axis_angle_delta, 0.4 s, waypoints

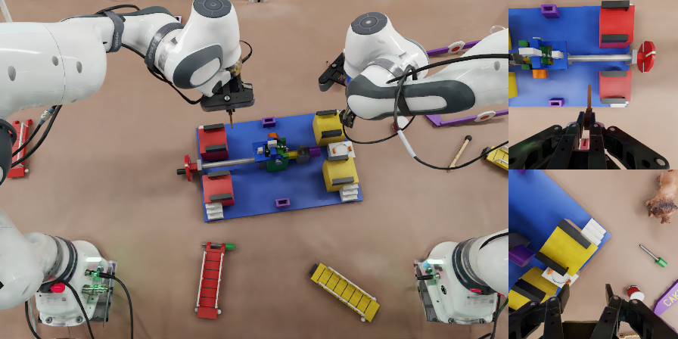R 409 -271 133, -6 -18 -98, 77 -63 7, 57. L 407 92 192, 0 -2 -100, -13 99 -2, 9. Camera -94 15 1027, 35 1 -94, 1 -100 -1

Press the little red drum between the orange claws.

right position: 1.5 -10.4 -1.4; rotation: 0.25 -0.19 -0.95 21.0; gripper: 6.2
left position: -2.6 -7.5 -2.1; rotation: 0.74 -0.02 0.68 1.5; gripper: 0.0
